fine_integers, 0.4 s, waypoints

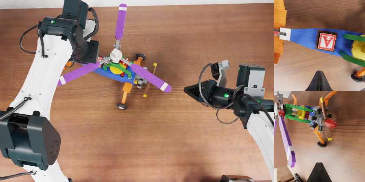R 301 -140 173, 42 76 -49, 0 -54 -84, 0. L 418 172 185, 26 -4 -97, -18 -98 -1, 0. Camera 24 20 904, 36 0 -93, -3 -100 -1
30132,-14019,17288,-21052,2542,-4616,0,41814,17239,18527,30839,-2847,4085,0

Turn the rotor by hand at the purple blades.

30133,-14031,17302,-21040,2551,-4603,0,36718,15938,18310,30642,-3625,4082,0
